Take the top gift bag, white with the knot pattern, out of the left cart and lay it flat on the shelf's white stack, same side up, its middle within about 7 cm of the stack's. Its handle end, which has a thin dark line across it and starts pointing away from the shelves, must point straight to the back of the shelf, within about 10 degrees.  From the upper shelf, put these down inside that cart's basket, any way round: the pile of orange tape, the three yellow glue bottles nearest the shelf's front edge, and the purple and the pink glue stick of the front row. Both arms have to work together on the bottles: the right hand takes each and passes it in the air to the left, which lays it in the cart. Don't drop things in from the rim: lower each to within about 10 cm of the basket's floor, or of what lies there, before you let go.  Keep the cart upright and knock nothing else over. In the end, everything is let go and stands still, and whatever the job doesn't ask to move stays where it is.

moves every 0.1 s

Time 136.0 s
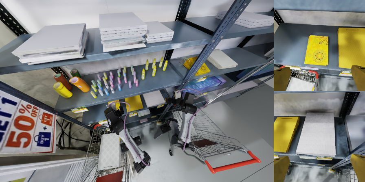C553 R581664364468554578593502537094 L449666333469557576593499538095

L498507495497498497500
L496515489494495494500
L489525479490489489500
L482532470488484486500
L473539460486476481500
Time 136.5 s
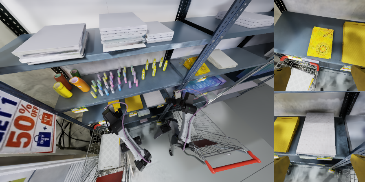C553 R581664364468554578593502537094 L445672326466566567587495549095

L468543454486471478500
L464546450490466477500
L463547449493462476500
L462550450499458477500
L461549452503455479500
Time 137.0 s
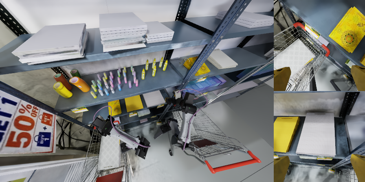C553 R581664364468554578593502537094 L428691306463584540550481585095

L462552452506453482500
L461552453508451485500
L467553450509449487500
L470552448510448489500
L479553445510447490500
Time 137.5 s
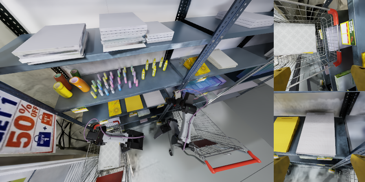C553 R581664364468554578593502537094 L418715285465591522483471594095

L485553443510446491500
L495553442510445492500
L501552441510444493500
L507551442510445496500
L509550443509446498500
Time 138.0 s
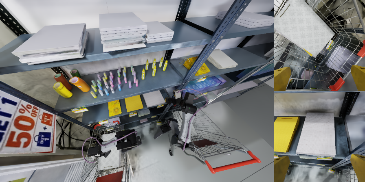C553 R581664364468554578593502537094 L421738262469595509422469555095

L509551448506451502500
L506552452504457505500
L503558461502466506500
L499562466500472507500
L497568475499480507500
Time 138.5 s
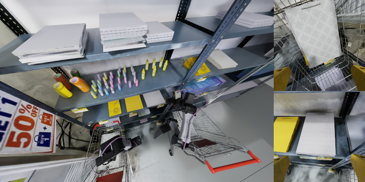C553 R581664364468554578593502537094 L428761250471596501405471512095

L497572480498484506500
L498574485498487505500
L500573486498488504500
L496563485498490504500
L496554485498491504500
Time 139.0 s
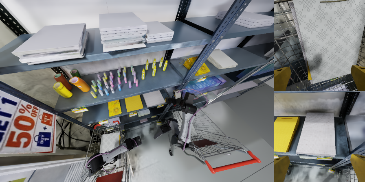C553 R581664364468554578593502537094 L435795248477597501403477495095

L495537488497493503500
L501527494499495501500
L504514498500496500500
L505507499
L507503500
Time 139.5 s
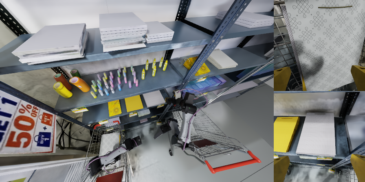C553 R581664364468554578593502537094 L432805245472596498404472491095

L508503502501498498500
L509504503501498497500
L510504503501498497500
L510504503501499497500
L508503503501499497500
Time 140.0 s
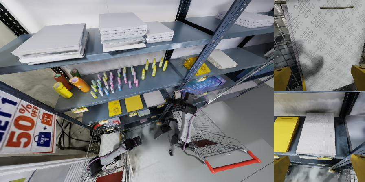C553 R581664364468554578593502537094 L432805245472596497404472490095

L506501502
L504500502
L504500502
L502500502
L501500501
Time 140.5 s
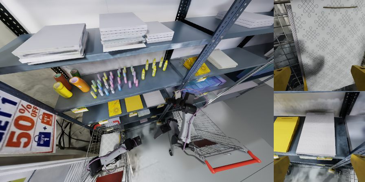C553 R581664364468554578593502537094 L434806245474596498404474489095

hold
hold
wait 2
L497506498499501501500
L496513497499501502500
L497531495
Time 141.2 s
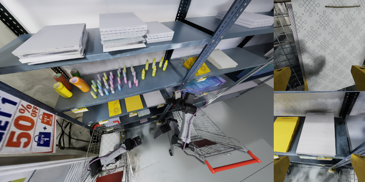C553 R581664364468554578593502537094 L434808246475597498404475489095

L498544494
L497548493499500503500
L496545494499500504500
L493536494498501505500
L491530495498502506500
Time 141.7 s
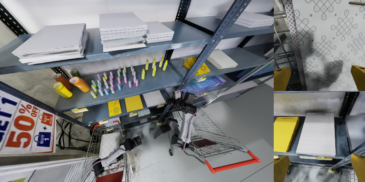C553 R581664364468554578593502537094 L436827245475597498404475487095

L492523496499502505500
L492518497499502505500
L490510497499502505500
L489505497499502506500
L482500497499502509500
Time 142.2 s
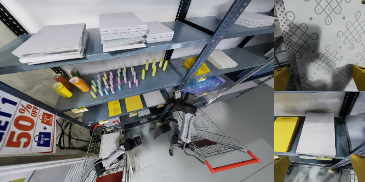C553 R581664364468554578593502537094 L435833244473596496405473487095

L475498497499501512500
L471497497499502514500
L468496497499502515500
L472496498499502513500
L476496500500502510500
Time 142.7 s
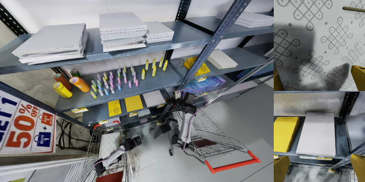C553 R581664364468554578593502537094 L429832242464593494408463488095

L479496501500502509500
L479495501500502509500
L478490501500502510500
L476485500500502510500
L475477500500503510500
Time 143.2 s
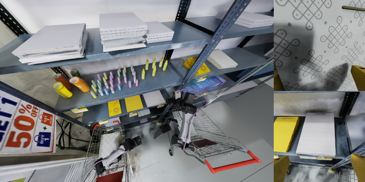C553 R581664364468554578593502537094 L428832243463593495408462487095

L475470497499502510500
L473460496499502510500
L471455494499502510500
L468450494498501511500
L465446493498501511500
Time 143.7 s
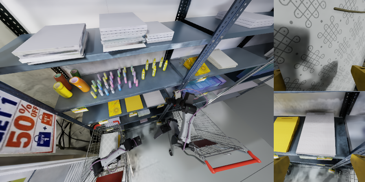C553 R581664364468554578593502537094 L427819243462592495409462486095

L461444497498501510500
L457442500498500510500
L454445509498500509500
L454449517499499508500
L459457527499499505500
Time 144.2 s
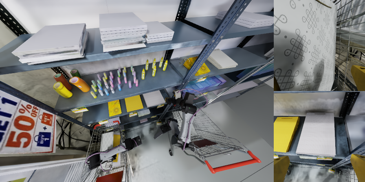C553 R581664364468554578593502537094 L416801246456590494411455488095

L467463534500498503500
L475472538
L479477539500497500500
L482483538500498499460
L483486537500498500460
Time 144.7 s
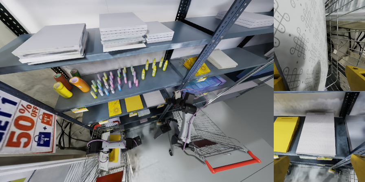C553 R581664364468554578593502537094 L407790265456590496410456492066

L486489529500498500460
L486491521500498502475
L486491509500498503460
L487491503500498504466
L486491501500499504483
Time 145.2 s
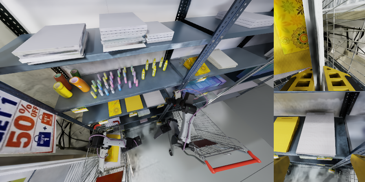C553 R581664364468554578593502537094 L404788270455589494412454488008

L495497502499502500493
L504503504499505497495
L505503504499505497500
L504502504499505497500
L504502504499505497496
L503502504499505497496
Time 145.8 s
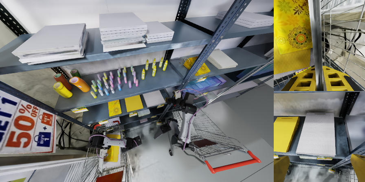C553 R581664364468554578593502537094 L402787270453588494413453486006

L504502504499505498496
L504502503499505498496
L504503503499504498496
L504503503499504498496
L504502503499504498496
L504502503499504498496
L504502503499504498496
L504502502499504498496
L504502502499504498496
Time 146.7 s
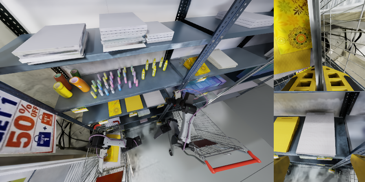C553 R581664364468554578593502537094 L402787270454588494413453487006

L503502502499503499496
L502502502499503499495
L502502502
L502502502
L502502502
L502502502
L502502502
L502502502
L502502502
L502502502
L508503502500502496495
L513503502500502493495
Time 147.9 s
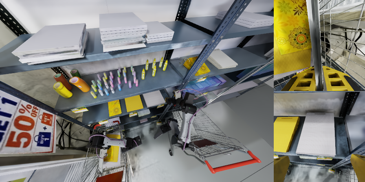C553 R581664364468554578593502537094 L402786270454589494412454488006

L520498502500502489495
L526495502500502486495
L532485501501500482495
L536478498502497480495
L539467494502492479495
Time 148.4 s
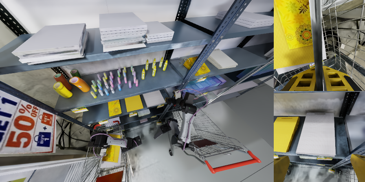C553 R581664364468554578593502537094 L408780273468595498405468504006

L532456490503486482495
L524446487502483486496
L512437486502480491496
L498429484501479499496
L489425483501478503496
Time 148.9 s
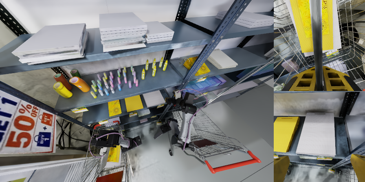C553 R581664364468554578593502537094 L420758274489599501401489512006

L488423481500478507496
L491424481500478509496
L492423481500478512496
L491422481501479515496
L491420482502480519496
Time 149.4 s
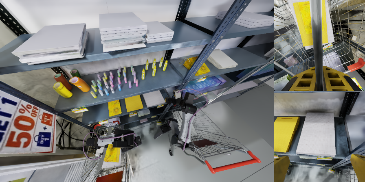C553 R581664364468554578593502537094 L422731272483599502402483514006

L492419483503481522496
L495417487504483526496
L497414490506485529496
L498411495508488534496
L499408498509490538496
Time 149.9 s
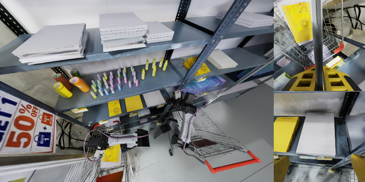C553 R581664364468554578593502537094 L428703273461592508411460520006

L498411507512493541496
L496414516514497542496
L494422529517503542496
L493425540520508542496
L496433555525515541496
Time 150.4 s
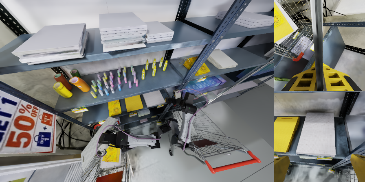C553 R581664364468554578593502537094 L436684283435572525436430532006

L500440563529520539496
L508441570534525534496
L513435573539528531496
L518430574543531525496
L522429574545534520496
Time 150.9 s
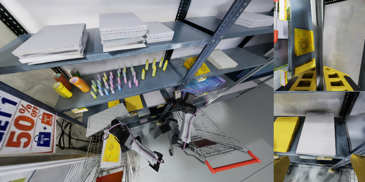C553 R581664364468554578593502537094 L450681315452543576483410540006

L524432571544536513496
L527435568543538509496
L530445561539539504496
L536451555536541502496
L544458550532543500496
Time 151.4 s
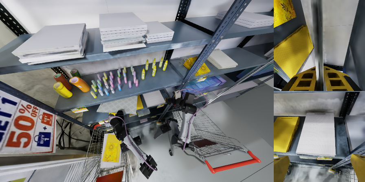C553 R581664364468554578593502537094 L464683339500524597501403524006

L551464546529545499496
L557470546524545497496
L559473545520544496496
L557471546518540496496
L549465548517534497496
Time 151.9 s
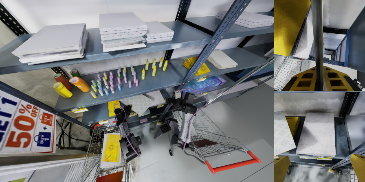C553 R581664364468554578593502537094 L490695357559519578503402522006

L547458552519530498496
L546467554516527498496
L546483549511523497496
L545493547507520498496
L541498546505516499496
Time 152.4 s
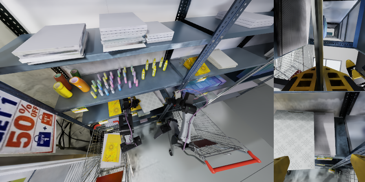C553 R581664364468554578593502537094 L514701374586517547513402513006

L538500546503513500496
L532500547502509502496
L528501548500506503496
L523497549500503504496
L520496551501501504496
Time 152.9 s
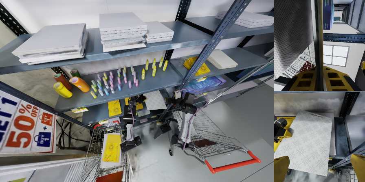C553 R581664364468554578593502537094 L532709385593524528523403507006

L514493548501498503496
L510492546501496502496
L502489539500494500496
L498485536500493499496
L492482531500491497496
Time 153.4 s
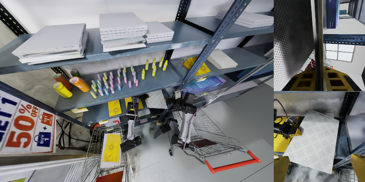C553 R581664364468554578593502537094 L541714394593530520530405502006

L490480528500491496496
L489479525500490496496
L489479526500490496496
L489478526500490496496
L489477526500490495496
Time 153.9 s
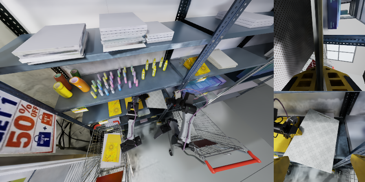C553 R581664364468554578593502537094 L541714395593531520531405502006

L490478524500491495496
L493482519499492495496
L493485516498493495496
L494488512497494495496
L497490509497496496496
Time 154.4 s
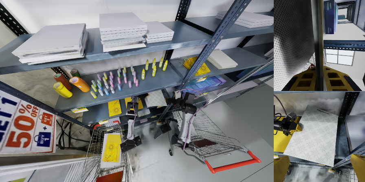C553 R581664364468554578593502537094 L539710399592529526530405502006

L500492506497498497496
L502495503498499497496
L502498501497499498496
L501502499497500499496
L501504497
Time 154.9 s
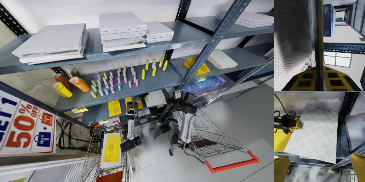C553 R581664364468554578593502537094 L539708402592527528527404503006

L501504497
L501503497
L501502497
L501502497
L501502498
L501501498
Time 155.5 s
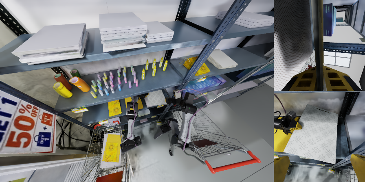C553 R581664364468554578593502537094 L539708401592528528527404505006

hold
hold
hold
hold
L500500505504499499496
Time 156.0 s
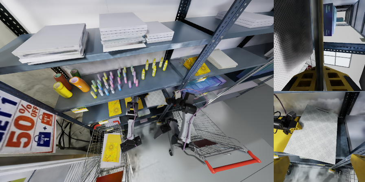C553 R581664364468554578593502537094 L539709401592528527527404505006

L500500510506497499496
L500509513506495499496
L500518515505494500496
L499526514503494500496
L499528512501494501496
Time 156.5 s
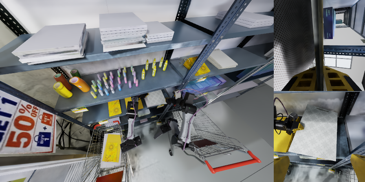C553 R581664364468554578593502537094 L539714405592526531526404501006

L499521509501495500496
L499513507501495500496
L499505506502496500496
L499502505502497500496
L499501504501497501532
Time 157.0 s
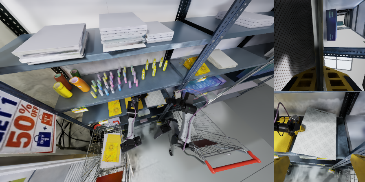C553 R581664364468554578593502537094 L538719406591525533526404502006

L499502503500497501532
L499502503500497501522
L499502503
L500502502
L500502501
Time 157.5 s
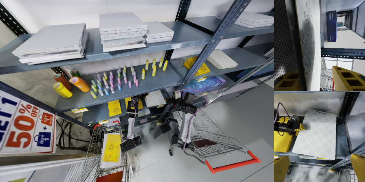C553 R581664364468554578593502537094 L538719406590526535527404502036

L498514497495498507500
L496525493490498514500
L497524493489498521500
L499515495490499525500
L504501500495501524500
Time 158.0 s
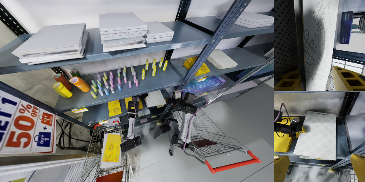C553 R581664364468554578593502537094 L537726406582545534544411512036

L506494502497503522500
L504495499498503517500
L501499497498503512500
L492506491496502508500
L486505489496502505500
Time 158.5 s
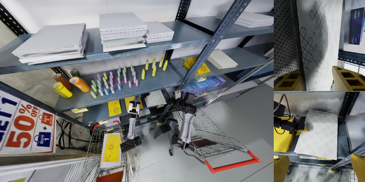C553 R581664364468554578593502537094 L539723407575558533558419510036

L480499490497502502500
L477494489
L471490489
L471485489500501499500
L479479490
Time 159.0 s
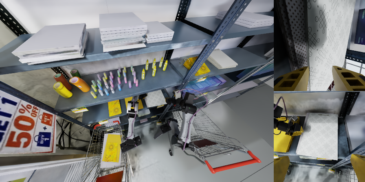C553 R581664364468554578593502537094 L530727405573561531560421514036

L487474491502502497500
L495474492503503497500
L498477492502503497500
L498480493501503498500
L498481494501502498500
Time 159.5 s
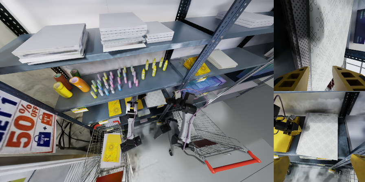C553 R581664364468554578593502537094 L528725404573561532560421513036

L498481494501502498500
L498480495501502498500
L498482496502502498500
L499487497
L500493499
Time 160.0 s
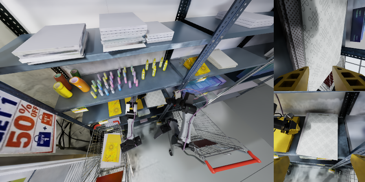C553 R581664364468554578593502537094 L528720403575559531559420510036

hold
L501503500
L500503501
L500502501
L500502501
L500502501
L500502501
L500502501
L500502501
L500502501
L502494503503500496500
L504485504506501492500
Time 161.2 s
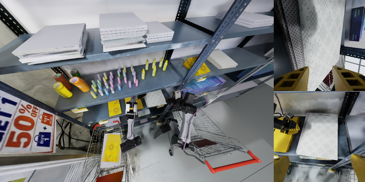C553 R581664364468554578593502537094 L528720403575558531558419510036

L502475501511500487500
L498467496514499484500
L489460482519496484500
L482453474525494485500
L472461458527489491500
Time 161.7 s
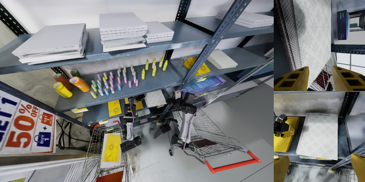C553 R581664364468554578593502537094 L524715394581541541544410501036

L465471450528486496500
L459483442526482507500
L454489442525479515500
L452487442525477527500
L450486442524476535500
